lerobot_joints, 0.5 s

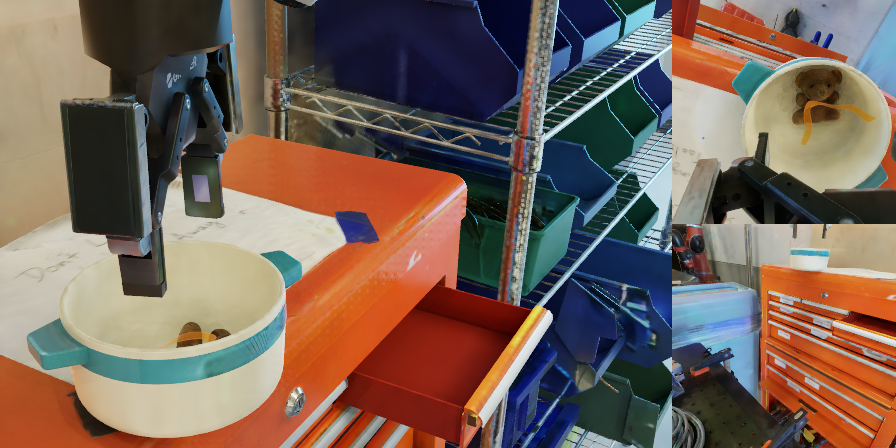R joints 7 22 7 -89 -3 110 -10, 649 155 412, 0 -1 -100, -42 91 -1, 89. Camera 346 432 619, 53 -74 -43, -81 -58 0
{"j1.pos": 7.5, "j2.pos": 21.8, "j3.pos": 7.2, "j4.pos": -89.3, "j5.pos": -2.8, "j6.pos": 109.8, "j7.pos": -9.6, "grip.pos": 100}

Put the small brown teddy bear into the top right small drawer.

{"j1.pos": 7.0, "j2.pos": 21.4, "j3.pos": 7.5, "j4.pos": -91.8, "j5.pos": -2.6, "j6.pos": 112.3, "j7.pos": -10.2, "grip.pos": 65}
